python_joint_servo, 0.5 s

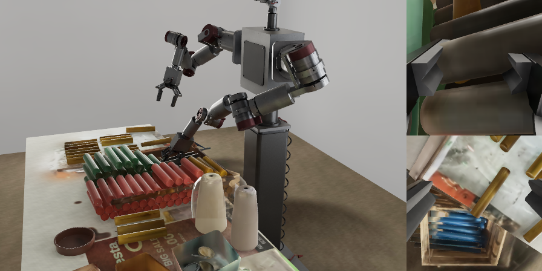R joints 113 -38 -69 -125 67 129 -4, 310 -473 256, 31 2 -95, 63 -76 19, 82. L joints 26 113 26 -35 -59 27 -14, 396 -139 62, 33 -48 -81, -94 -11 -31, 42. Camera 894 1739 911, -32 -88 -34, -94 34 0
right.servo_j([1.969, -0.662, -1.213, -2.174, 1.162, 2.252, -0.070])
right.gripper.move(0.082)
left.servo_j([0.458, 1.967, 0.462, -0.602, -1.033, 0.471, -0.245])
left.gripper.move(0.042)

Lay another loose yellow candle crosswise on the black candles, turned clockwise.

left.servo_j([0.386, 1.897, 0.394, -0.796, -0.920, 0.571, -0.355])
left.gripper.move(0.041)
